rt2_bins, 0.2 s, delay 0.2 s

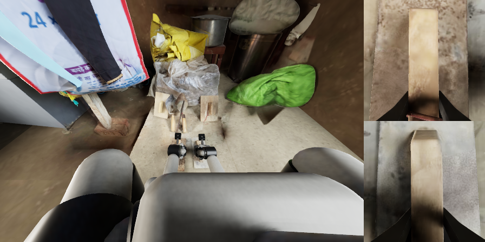R 465 -76 38, 55 0 -83, 2 -100 1, 24. L 460 84 52, 53 -4 -85, -6 -100 1, 23. Base. Camera 62 60 752, 70 0 -72, 0 -100 0

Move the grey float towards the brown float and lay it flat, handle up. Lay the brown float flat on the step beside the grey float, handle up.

0 127 128 126 128 129 128 255 130 127 127 128 127 128 255 128 128 128
